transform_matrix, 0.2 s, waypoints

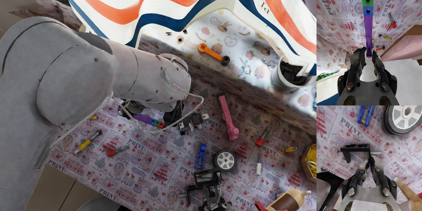R 239 -96 15, 29 22 -93, 61 -79 0, 4. L 345 224 134, -17 36 -92, -98 -12 14, 16. Camera 202 52 1030, 20 11 -97, 46 -89 0
right matrix: 0.738 0.609 0.288 0.239 0.567 -0.793 0.223 -0.096 0.365 -0.001 -0.931 0.015; gripper: 0.004
left matrix: 0.058 -0.984 -0.171 0.345 -0.926 -0.117 0.360 0.224 -0.374 0.138 -0.917 0.134; gripper: 0.016

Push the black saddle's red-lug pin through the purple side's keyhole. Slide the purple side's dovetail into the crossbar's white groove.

right gripper: 0.000
left matrix: 0.191 -0.948 -0.253 0.352 -0.900 -0.272 0.339 0.215 -0.391 0.163 -0.906 0.142; gripper: 0.000
